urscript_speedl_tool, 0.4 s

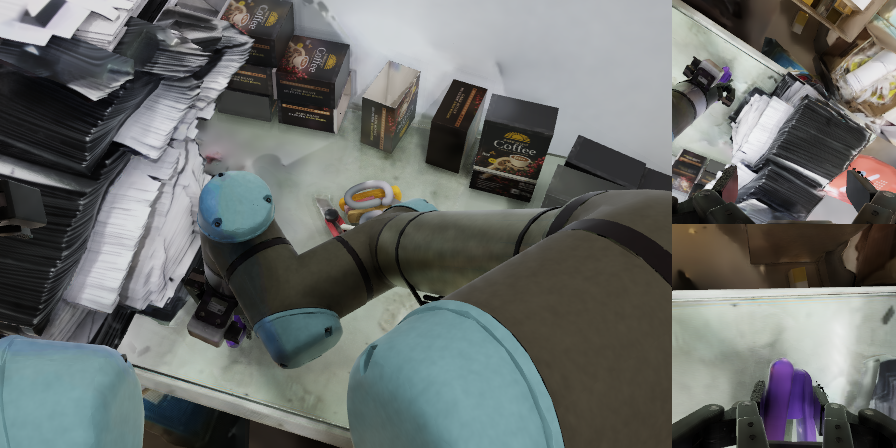R -135 852 475, -13 98 13, -92 -17 35, 41. L -292 453 327, -11 86 50, -96 3 -27, 88. Camera 893, 0 80 60, 100 0 0

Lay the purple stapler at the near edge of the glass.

speedl(in_tool([0.012, 0.002, 0.000, -0.01, 0.02, 0.05]), a=5) # right
rq_move(255) # right
speedl(in_tool([0.000, 0.000, 0.000, 0.00, 0.00, 0.00]), a=5) # left
rq_move(0) # left
